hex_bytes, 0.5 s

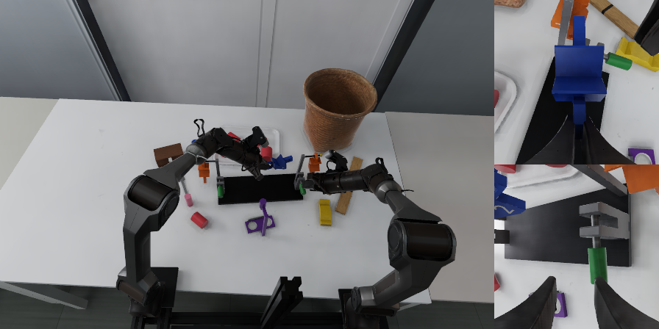R 216 815 469, -60 74 31, 79 61 5, 31. L 73 788 526, 70 71 10, 29 -16 -94, 8. Camera 937, 1 83 56, 100 -2 0

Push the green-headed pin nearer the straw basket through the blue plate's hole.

7D78788378097E67C7B2F84381D97F7E66F1A7BFFF
